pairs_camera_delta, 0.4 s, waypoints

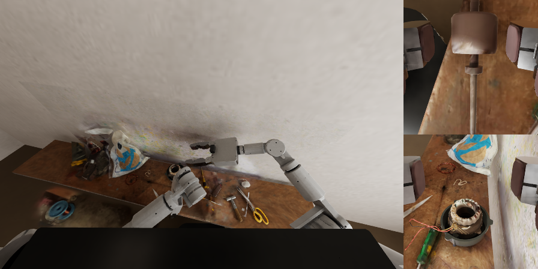R -70 120 789, -91 14 40, 19 -71 67, 101. L -190 464 838, -26 69 67, -12 -72 69, 86. Base. Camera 960, 0 -69 -73

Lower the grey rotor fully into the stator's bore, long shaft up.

R: position x=+0 y=+0 z=+0 grip=-1 | L: position x=-2 y=+8 z=+7 rotation rx=-0.4 ry=-4.1 rz=+2.7 grip=+3 | base forward=+0 left=+0 turn_left=+0.0
